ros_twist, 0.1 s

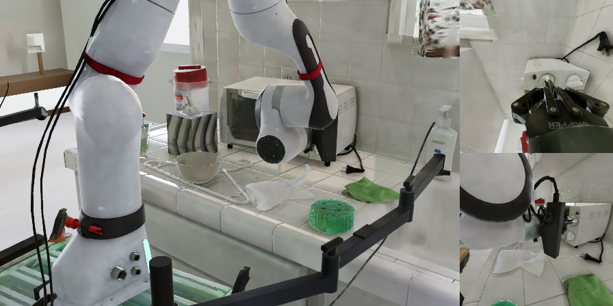R 676 -134 143, 100 8 -6, -6 -3 -100, 9. Camera -646 -658 529, 81 50 -32, 52 -85 -1

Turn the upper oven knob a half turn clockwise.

twist: {linear: {x: 0.000, y: 0.000, z: 0.000}, angular: {x: 0.03, y: 0.01, z: -0.01}}
gripper: {position: 0.024}
